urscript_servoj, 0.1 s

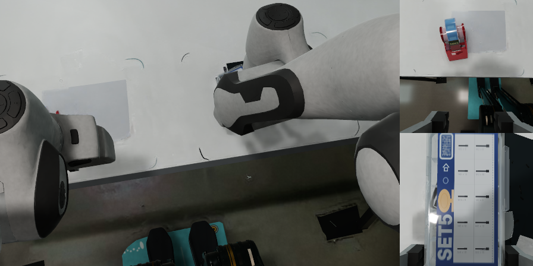R joints 11 42 -1 -106 2 148 34, 624 -144 39, 0 0 -100, 33 -94 0, 72. L joints 0 5 -2 -146 2 162 42, 496 237 180, 21 0 -98, 1 -100 0, 41. Camera 122 71 905, 48 -9 -87, -18 -98 0
servoj([0.1904, 0.7410, -0.0181, -1.8511, 0.0287, 2.5901, 0.5988]) # right
rq_move(20) # right
servoj([-0.0002, 0.0798, -0.0284, -2.5508, 0.0320, 2.8349, 0.7253]) # left
rq_move(121) # left

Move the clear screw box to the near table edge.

servoj([0.2693, 0.7409, -0.0656, -1.8309, 0.0837, 2.5677, 0.8409]) # right
rq_move(44) # right
rq_move(117) # left
